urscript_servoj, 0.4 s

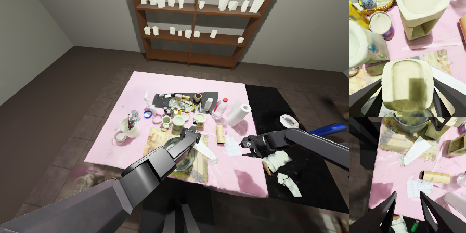R joints -10 62 47 -89 -3 53 10, 344 -347 192, -1 34 -94, 100 4 0, 51. L joints 14 9 -52 52 16 26 -41, 471 -87 80, 40 -14 -91, -38 -92 -2, 81. Torso joints 0. Base. Camera 219 24 776, 50 0 -87, 0 -100 0
servoj([-0.1780, 1.0845, 0.8185, -1.5589, -0.0592, 0.9259, 0.1690]) # right
rq_move(124) # right
servoj([0.2456, 0.1601, -0.9036, 0.9059, 0.2762, 0.4510, -0.7124]) # left
rq_move(49) # left
set_torso([0.000])
set_base([0.000, 0.000, 0.0000])

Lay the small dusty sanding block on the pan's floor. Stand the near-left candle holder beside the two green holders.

rq_move(121) # right
servoj([0.2620, 0.1601, -0.9429, 0.8966, 0.3303, 0.4736, -0.7040]) # left
rq_move(155) # left
set_base([0.000, 0.000, 0.0002])
